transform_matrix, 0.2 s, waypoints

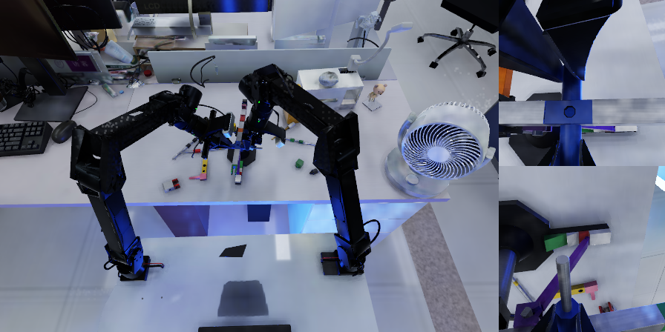R 333 -25 137, -14 28 -95, -97 13 18, 14. L 339 36 139, -2 -71 -71, -99 14 -10, 13. Camera -195 -25 835, 54 0 -84, -3 -100 -1
right matrix: -0.175 -0.974 -0.142 0.333 -0.950 0.129 0.285 -0.025 -0.259 0.184 -0.948 0.137; gripper: 0.014
left matrix: -0.168 -0.985 -0.023 0.339 -0.694 0.135 -0.707 0.036 0.700 -0.103 -0.707 0.139; gripper: 0.013

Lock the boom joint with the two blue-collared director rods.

right matrix: -0.173 -0.975 -0.138 0.334 -0.949 0.127 0.290 -0.022 -0.265 0.181 -0.947 0.138; gripper: 0.030
left matrix: -0.163 -0.986 -0.030 0.340 -0.685 0.135 -0.716 0.034 0.710 -0.096 -0.697 0.139; gripper: 0.029
